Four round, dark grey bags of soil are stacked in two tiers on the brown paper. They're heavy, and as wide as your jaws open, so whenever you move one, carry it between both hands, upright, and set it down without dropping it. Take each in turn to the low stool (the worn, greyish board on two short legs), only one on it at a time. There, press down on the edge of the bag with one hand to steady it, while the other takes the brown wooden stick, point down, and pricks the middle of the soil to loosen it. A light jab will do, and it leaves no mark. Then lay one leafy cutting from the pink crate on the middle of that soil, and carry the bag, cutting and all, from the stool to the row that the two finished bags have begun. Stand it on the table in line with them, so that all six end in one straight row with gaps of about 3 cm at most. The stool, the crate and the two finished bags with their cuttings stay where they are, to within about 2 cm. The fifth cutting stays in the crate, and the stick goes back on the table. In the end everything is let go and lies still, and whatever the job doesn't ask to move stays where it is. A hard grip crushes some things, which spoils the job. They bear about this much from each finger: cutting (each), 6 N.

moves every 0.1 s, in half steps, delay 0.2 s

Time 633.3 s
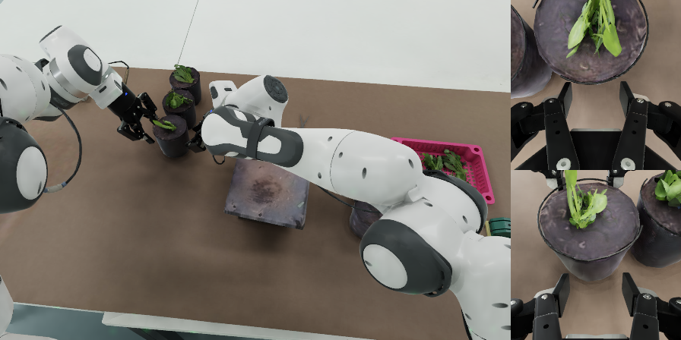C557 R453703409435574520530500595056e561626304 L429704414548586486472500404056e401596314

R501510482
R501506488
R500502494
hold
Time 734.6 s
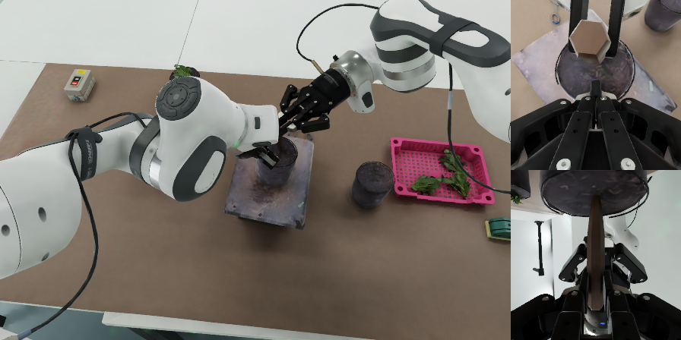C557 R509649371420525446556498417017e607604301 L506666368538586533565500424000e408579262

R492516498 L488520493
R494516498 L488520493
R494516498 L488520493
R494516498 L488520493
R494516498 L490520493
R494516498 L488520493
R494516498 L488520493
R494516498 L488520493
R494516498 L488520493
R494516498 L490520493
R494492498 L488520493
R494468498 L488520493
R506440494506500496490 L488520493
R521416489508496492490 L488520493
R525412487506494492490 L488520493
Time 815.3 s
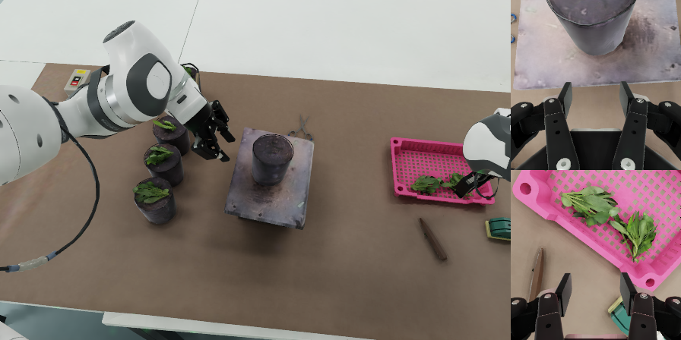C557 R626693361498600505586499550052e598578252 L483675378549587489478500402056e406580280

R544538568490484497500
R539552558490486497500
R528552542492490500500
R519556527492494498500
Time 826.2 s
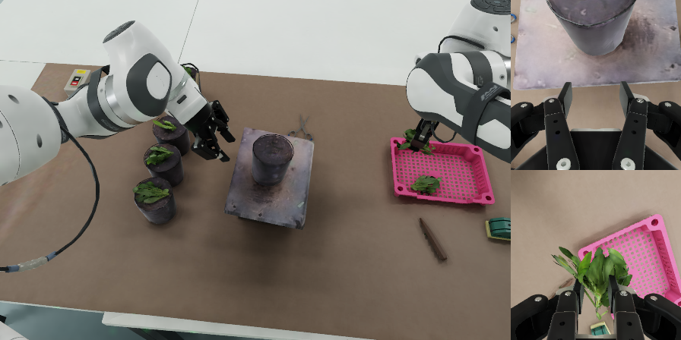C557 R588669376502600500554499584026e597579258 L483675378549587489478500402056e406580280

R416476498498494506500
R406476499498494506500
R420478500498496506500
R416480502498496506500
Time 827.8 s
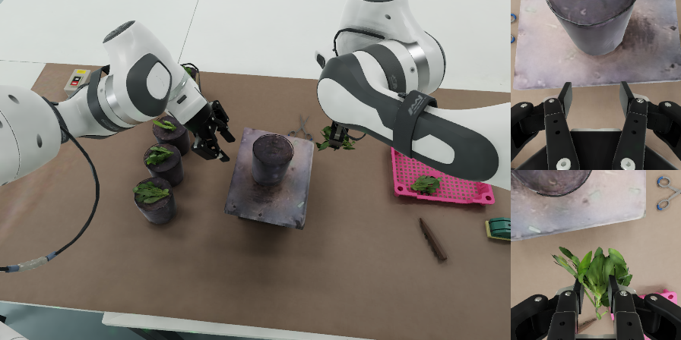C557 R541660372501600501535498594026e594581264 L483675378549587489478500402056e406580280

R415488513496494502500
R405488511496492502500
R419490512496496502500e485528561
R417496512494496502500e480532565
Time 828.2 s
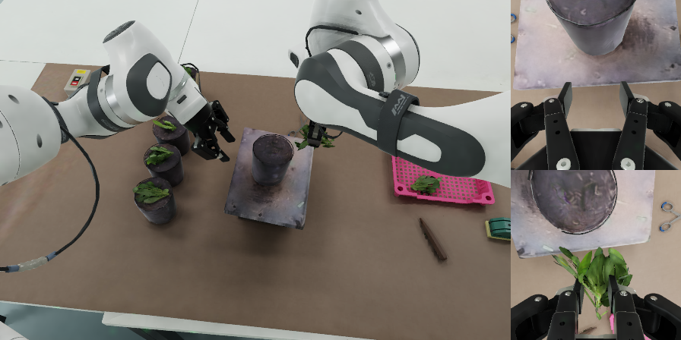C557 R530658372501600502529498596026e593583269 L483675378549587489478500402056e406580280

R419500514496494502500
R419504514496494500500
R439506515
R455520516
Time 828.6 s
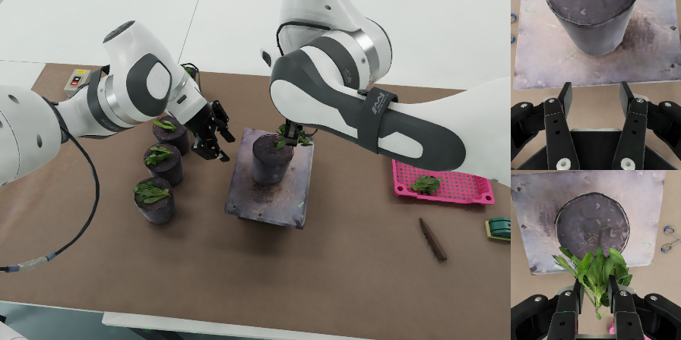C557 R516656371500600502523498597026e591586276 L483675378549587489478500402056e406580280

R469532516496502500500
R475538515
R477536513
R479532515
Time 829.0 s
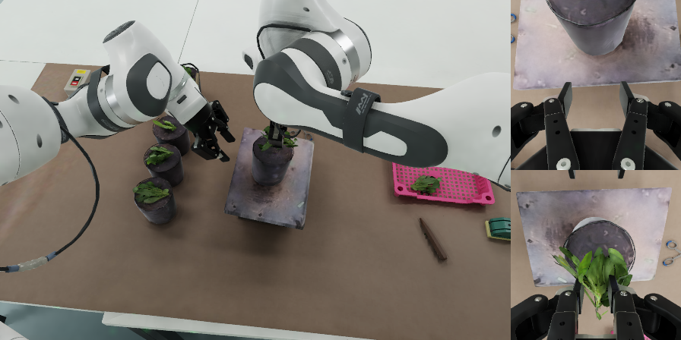C557 R511658371500600500521500598026e589588280 L483675378549587489478500402056e406580280

R483530515
R487530515
R491530516
R491532514
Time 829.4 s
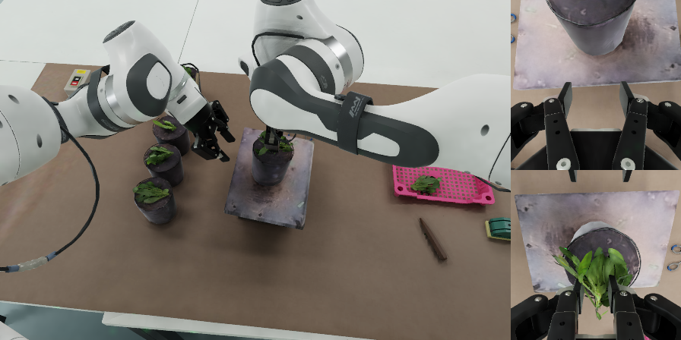C557 R509662371500600499520501598026e589589282 L483675378549587489478500402056e406580280

R493532512
R493528512
R493522510
R493518510
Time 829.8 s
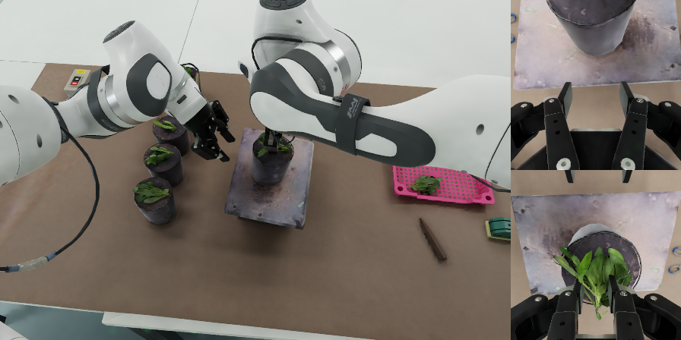C557 R509664372499600499520501598026e589590283 L483675378549587489478500402056e406580280

R493516510
R495516510
R495516512
R495514510
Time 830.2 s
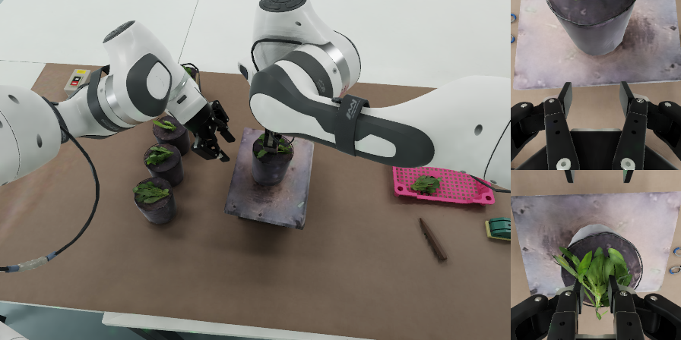C557 R509665372499600499520501598026e589590283 L483675378549587489478500402056e406580280

R496510506
R496504504
hold
R498496504
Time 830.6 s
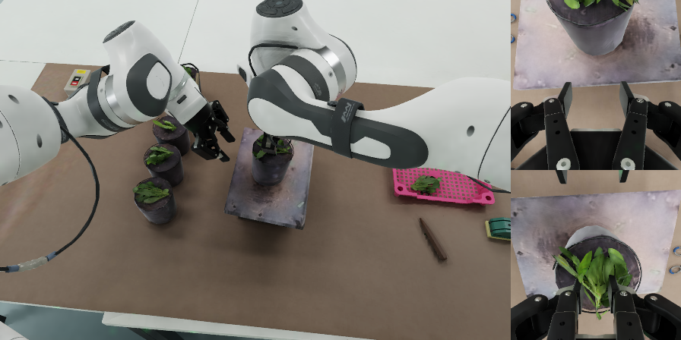C557 R508667373500600500522500597026e588590284 L483675378549587489478500402056e406580280

R498496504
R498496502
hold
hold
hold
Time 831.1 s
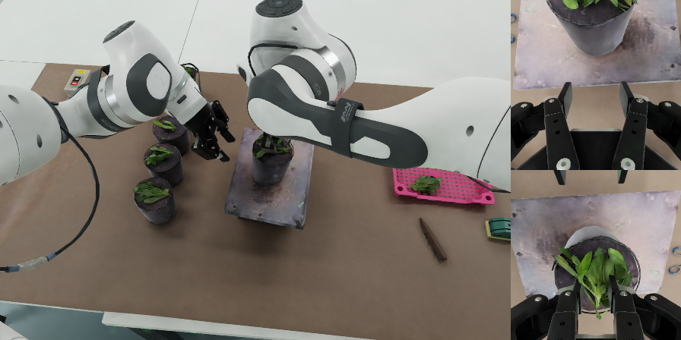C557 R508667373500600500523500597026e588591284 L483675378549587489478500402056e406580280

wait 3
R502500498498498500530
R502500498498498500530
R502500498498498500528
R502500498498498500514
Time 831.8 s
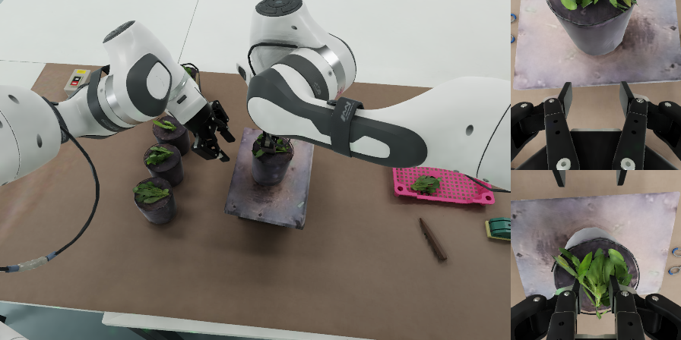C557 R508667373500600500523500597042e588591284 L483675378549587489478500402056e406580280

hold
hold
hold
hold
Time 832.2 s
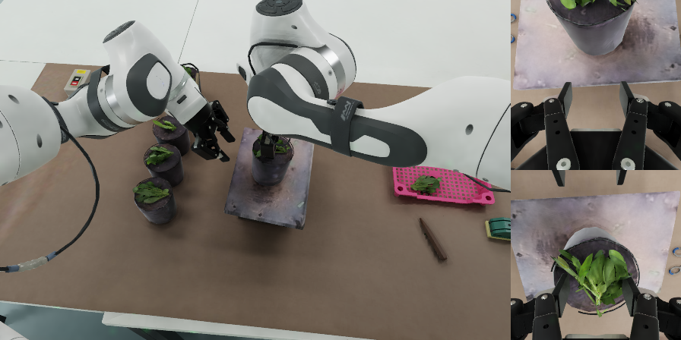C557 R508667373500600499523501597056e588591284 L483675378549587489478500402056e406580280

hold
hold
hold
R502480498502500502500 L504502500
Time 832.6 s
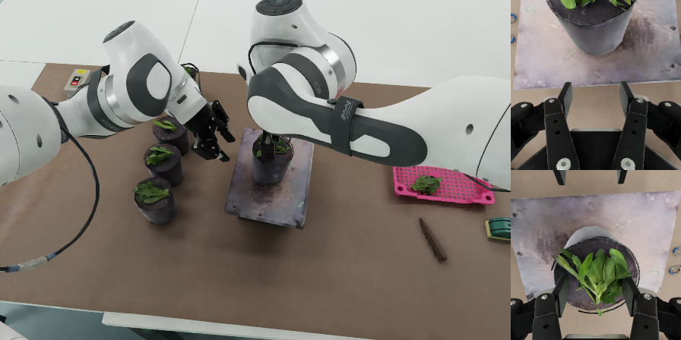C557 R508667373500600499522501598056e588591284 L483675378549587489478500402056e406580280

R506458496502500506500 L508504498
R523458491505500520500 L514506499
R541464482506500532500 L518510497
R563478479512502543500 L522514499
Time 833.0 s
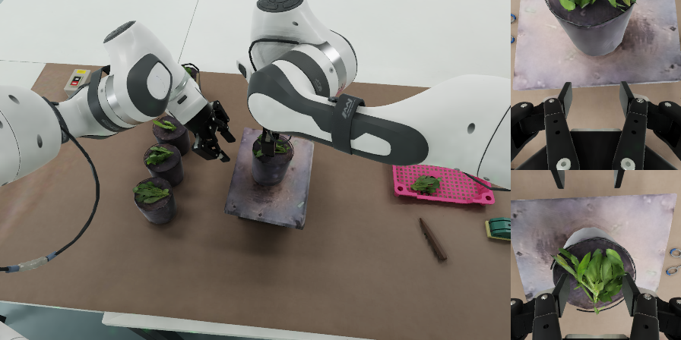C557 R507664374497600499521501598056e589589282 L484675377549587489478500402056e406580280

R584494472516506543500 L526518499
R592508467518508541500 L528520499
R596514463518510537500 L530522500
R586528467518512533500 L528524501
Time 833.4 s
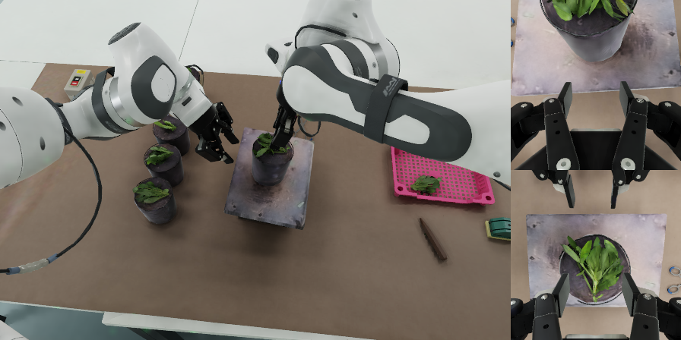C557 R512659373468595500517505598056e593584271 L486675376548587489478500402056e407580280

R579538474517512527500 L528524503
R557556483513512517500 L528524505
R537568490510512507500 L528524507
R522556495506510502500 L526522509
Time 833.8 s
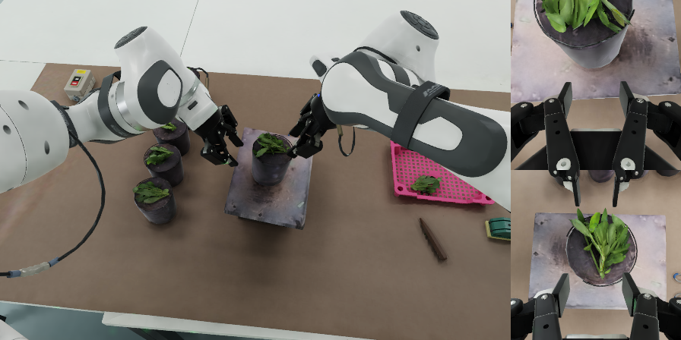C557 R519662370453588505517504598056e592580258 L488676375548587489478500402056e407580279

R512552497504508500500 L524522509
R504546500504508500500 L524520509
R500546502504508502500 L524520509
R498544502504506502500 L524520509
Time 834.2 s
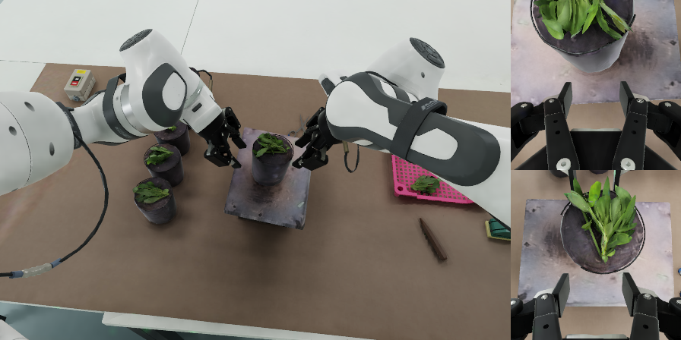C557 R521670369452587508519502598056e592579256 L490677374548587489478500403056e408581280

R500538502502506502500 L521518511
R502534502502506502500 L519518511
R504530504502506502500 L519518511
R506528502502506500500 L519516511
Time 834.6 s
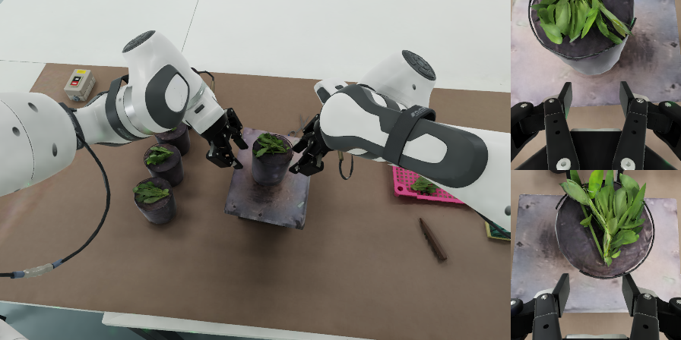C557 R520675369451587508519502598056e592580258 L491678374548587490478500403056e408581280

R506528502502506500500 L521516511
R506528502504506500500 L521516511
R508522502504506500500 L519516511
R510518501504506500500 L519516511
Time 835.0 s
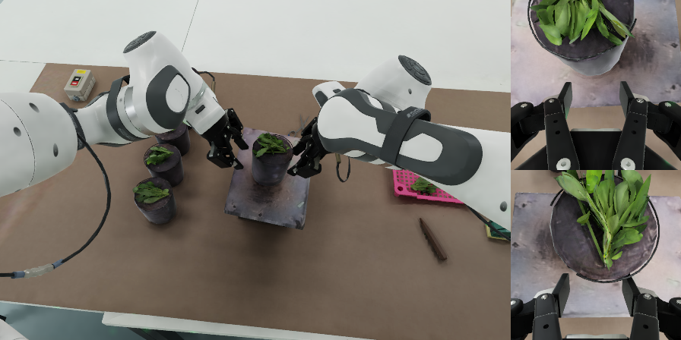C557 R519677369451587508519502598056e592580260 L491678374548587490478500403056e408581280

R510514501502506500500 L517516513
R510510501502506500500 L517514511
R510510501502506500500 L513508511
R510510501502506500500 L511500511
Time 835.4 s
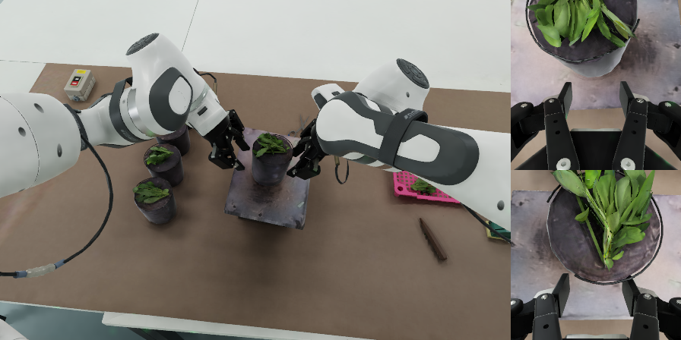C557 R519678369451587508519502598056e593580261 L492680374547588490478500402056e409581281

R510508499502506500500 L506494508
R508506498 L502492506
R504502498 L498494502
R504496498 L496496498
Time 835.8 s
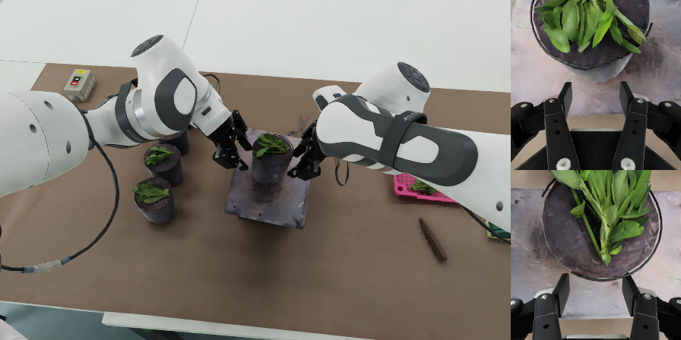C557 R520680370451586509521501598056e593580261 L494680376548587490479500402056e410582283

R502494498 L496500496
R502494498 L498500494
R504494498 L498500494
R504496498 L498500494
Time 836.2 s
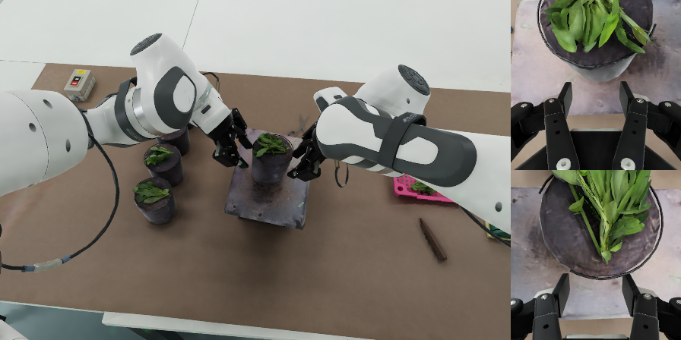C557 R520680370451586510521501598056e593580261 L494680376549587490479500402056e410582283

R504498498 L496500494
R504500496 L496500496
R502500498 L498500498
L498498498
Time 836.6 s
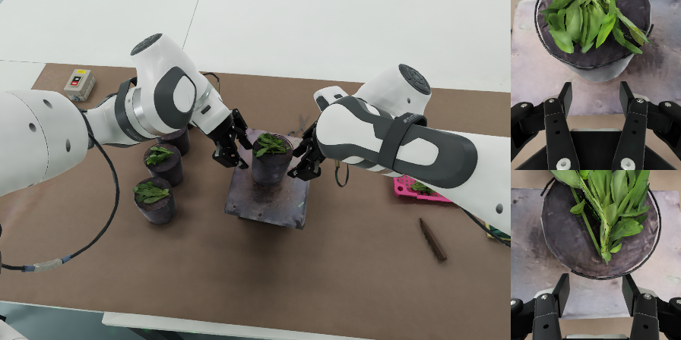C557 R520680370451586510521500598056e592580260 L494680376549587489478500402056e410582283

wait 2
R486500503 L514498495
R470500506 L530498492
R457500510 L541498490
R453500516 L546500492
R451502521 L546500498
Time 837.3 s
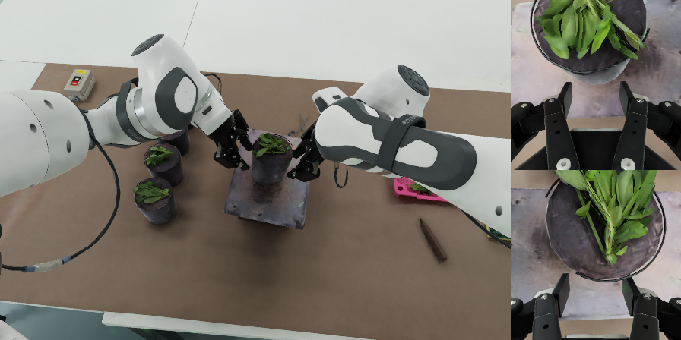C557 R518679369451587510521500598056e592580260 L496680374549587488477500403056e410582283

R443502523 L550500499
R445482521 L550482499
R445464519 L548464497
R437432511 L535434490
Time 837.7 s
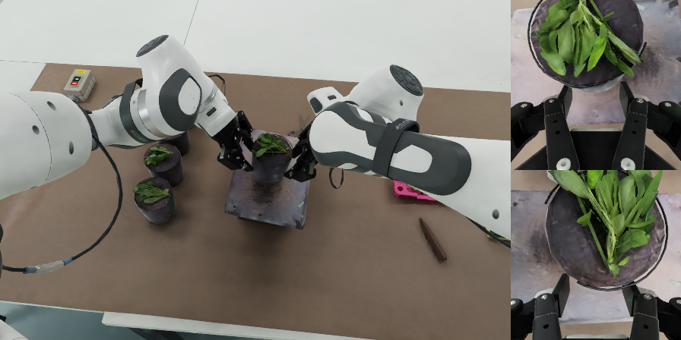C557 R518680369453588511522499598056e592580260 L497680374549586489478500403056e410582283

R428404502 L521408481
R405406487 L494410468
R383416474 L470418454
R368436461 L451438441
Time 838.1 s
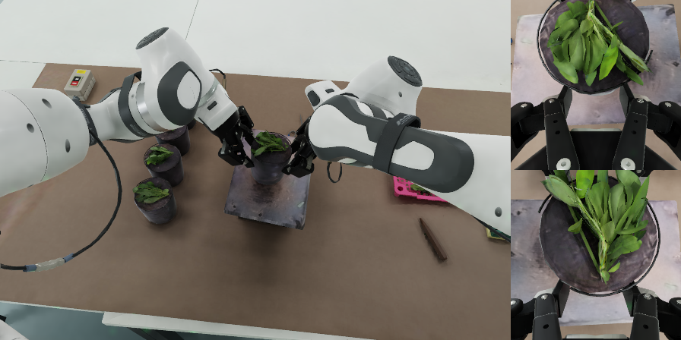C557 R516675370453588510522500598056e592580260 L497675374549586488478499403056e410581282

R384454466 L467458446
R382466464 L463470442
R378472463 L459474444
R366472461502500506500 L447476439
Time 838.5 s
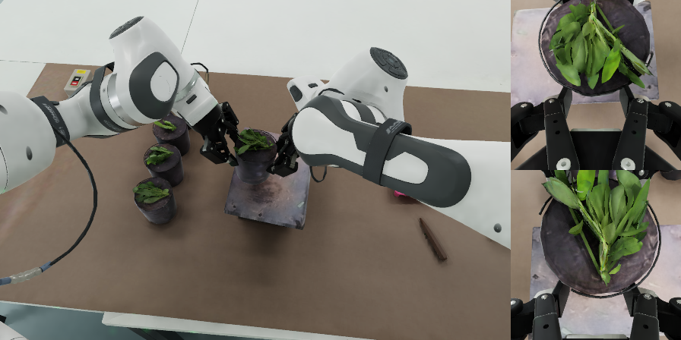C557 R506669365454588510522500598056e590580257 L488669370549586487478498402056e405579274

R379472470502500508500 L461476450
R373474469499500510500 L455476448
R370476467499500510500 L451476445
R360476462499500510500 L439478443
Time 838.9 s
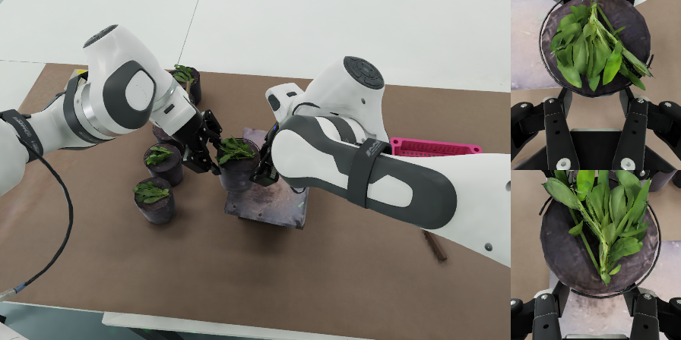C557 R496668358455589511522499598056e588580256 L478668363549586487478498402056e399578265

R373476473499500512500 L455476452
R369474473499498512500 L451474449
R367474471497498512500 L447474449
R358476466497498512500 L437476445
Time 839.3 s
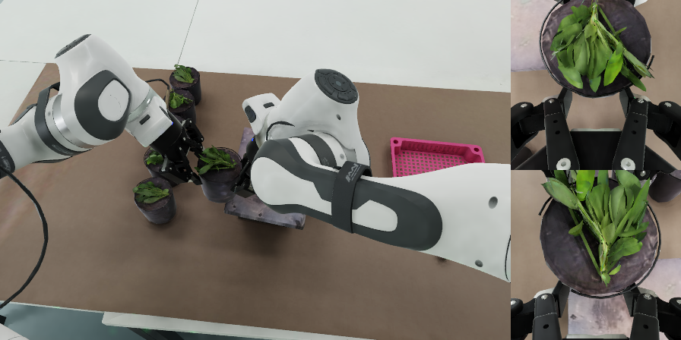C557 R487668353456589512522498597056e588580257 L469669358549586487478497403056e395578258

R373476473497498514500 L455476452
R369476471497498516500 L451476449
R365476469497500514500 L447476447
R356476464497500514500 L437476443
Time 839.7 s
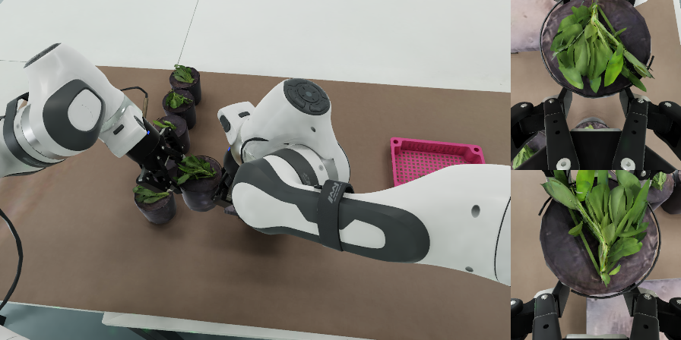C557 R477668348457589511522498598056e587581260 L459669352549586487478497402056e391579250

R371476473497500514500 L453476451
R369478471497500516500 L451476449
R367480471497500516500 L449480449506498498500
R358482466497500514500 L439482445
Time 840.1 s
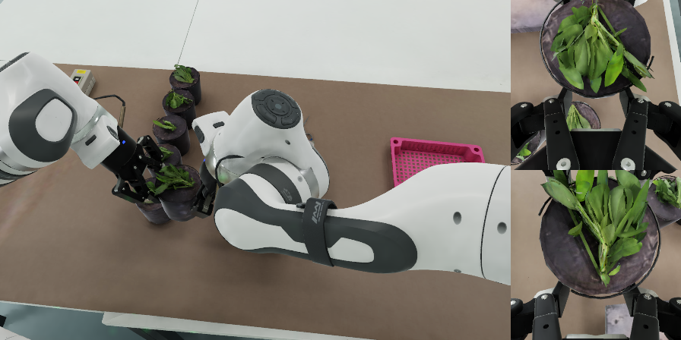C557 R467668342457590511522498598056e585582264 L449668347548587487478497402056e388581242

R373482475497500514500 L457482452
R375500475497500516500 L456498454
R375516475497500514500 L458516454
R377526475497500514500 L458526454
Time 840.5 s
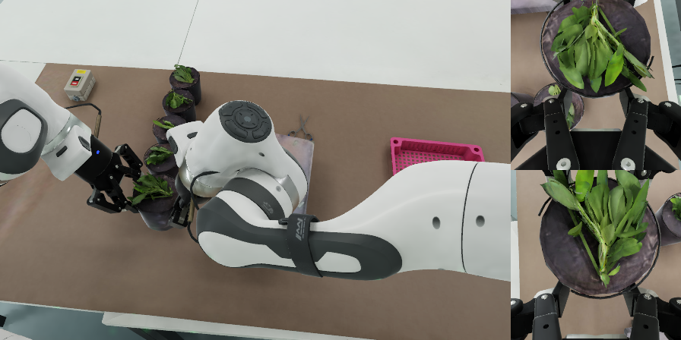C557 R456668336457589511521498598056e582585269 L438668341549586487479498402056e386584234

R385546480497500514500 L466546458
R396562488497500516500 L478560467
R410560497499502514500 L493558476
R424570504499502514500 L505568484506500500500
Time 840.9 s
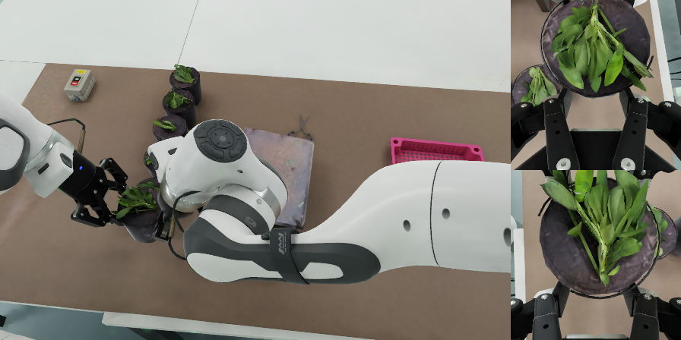C557 R448676332457590510521499598056e578588274 L430676336549586487479497402056e385586229

R432576506501502514500 L513574487
R437568509501504514500 L519568489
R441572509501504514500 L523572491
R445574509501504512500 L526576493
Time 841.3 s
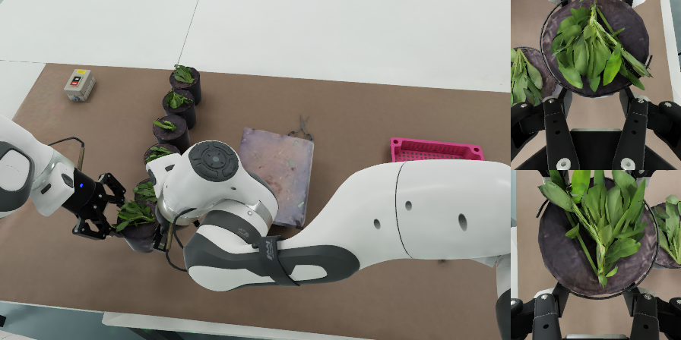C557 R445688331456589509520500598056e574592279 L427687335548587490480500402056e385586230

R449566513501504512500 L532568496498504496500
R451560513501504512500 L534562498498504496500
R451548515503504512500 L534550500498504494500
R453540516503504510500 L534544500498504494500
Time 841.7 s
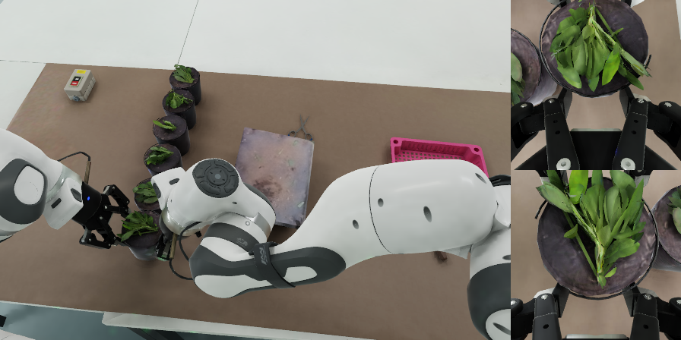C557 R445699331455589508520501598056e572596283 L426698335547588491480500402056e385584236

R463524510503504510500 L522528499498504494500
R476512503503504510500 L510514499498504496500
R486510499504504508500 L504508498e501496516
R496510498502504508500 L498504500e503496514
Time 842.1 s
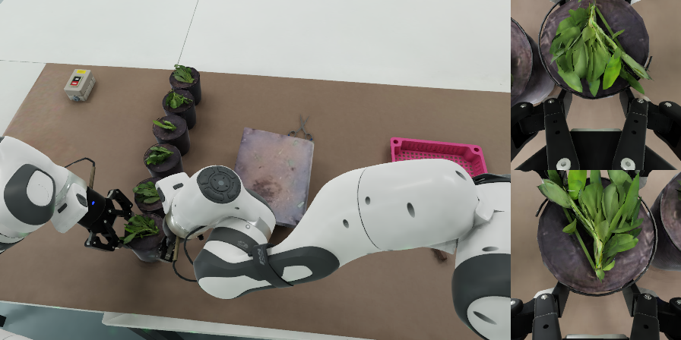C557 R444702332454588509520501598056e570598285 L426703336548587491480500402056e386582241

R504510496502502506500 L494504502
R508510494 L488504501
R514510495 L484504503
R518510493 L482504503
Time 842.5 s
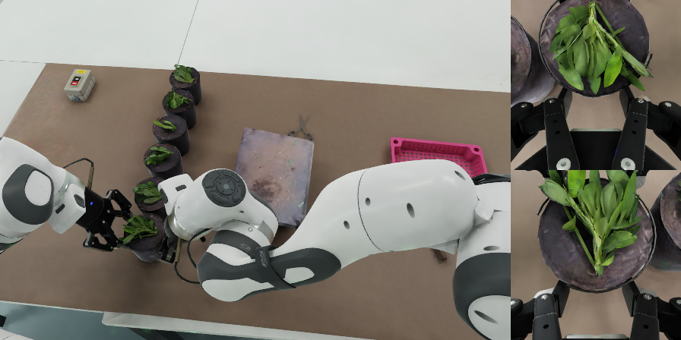C557 R444703332452587509521501598056e571598286 L425703336549587491479501402056e386582241

R521510491 L478504507
R517510489 L480504507
R511510487 L484504507
R505512488 L488504505
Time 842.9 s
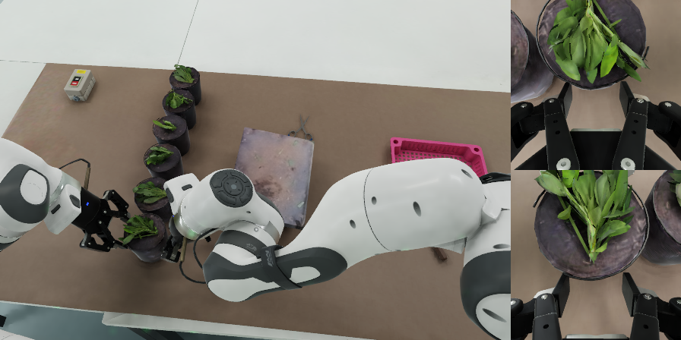C557 R447702333451587510522501598056e572597285 L423703336550586491479501402056e386582241

R501512488 L490506505
R499512490 L490506505
R496512492 L490506503
R496510492 L492504502
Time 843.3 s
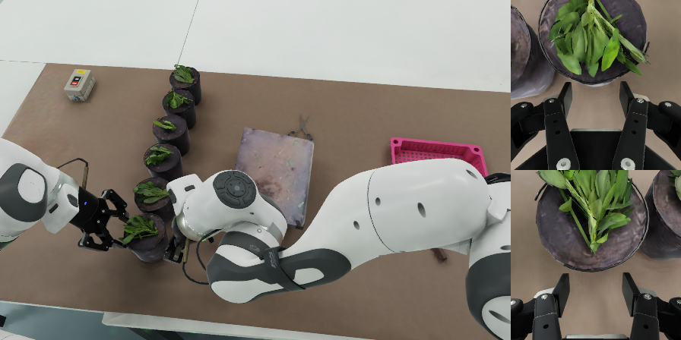C557 R448702332452587510522501598056e573596285 L423703337550586490479501402056e386581242

R496508496 L494504500
R496506498 L498500500
R496504500
R496504500
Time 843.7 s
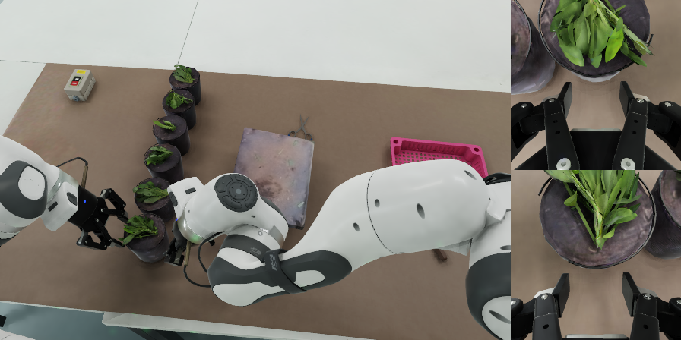C557 R448703331451587510521500598056e573596285 L421704337549587489479500402056e386581244

R496502502 L504498498
R496502502 L504498498
R496502502 L504498498
R496502502
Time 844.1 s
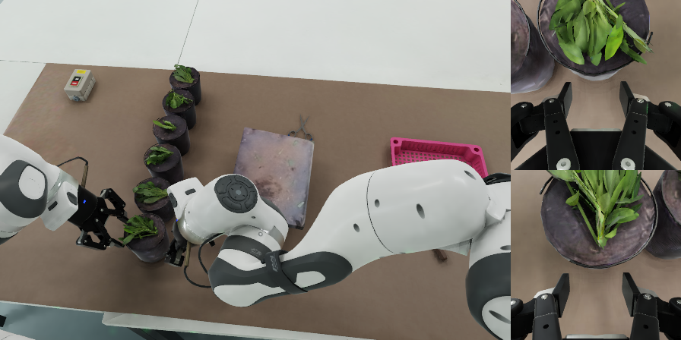C557 R448703331451587510521500598056e573596285 L421704337548587489478500402056e386581244

R496502502
R496502502
R496500502
R496500502
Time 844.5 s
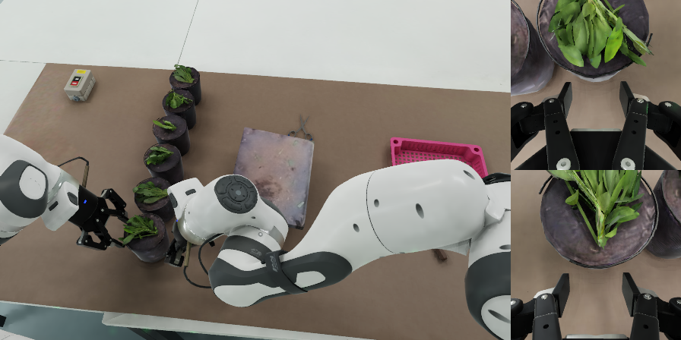C557 R448704331451587510521501598056e573596285 L422704337549587489478500403056e386581244

R496498502
R496498502
R504480500 L494480502
R510462499 L488460503
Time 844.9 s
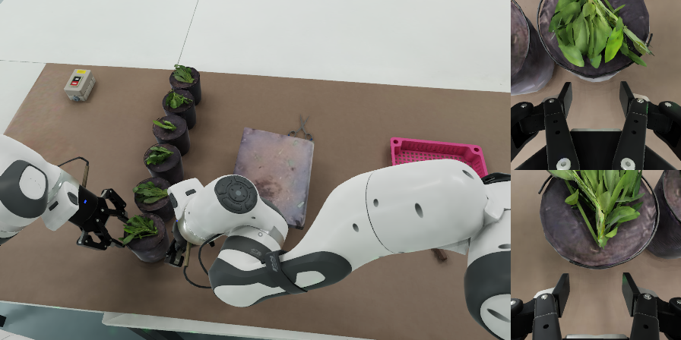C557 R448704331451587510521501598056e573596285 L422704337549587489478499402056e386581244

R524426495 L478422505
R540396492 L468392506
R557372491 L460368506
R567364486502498492500 L456358504
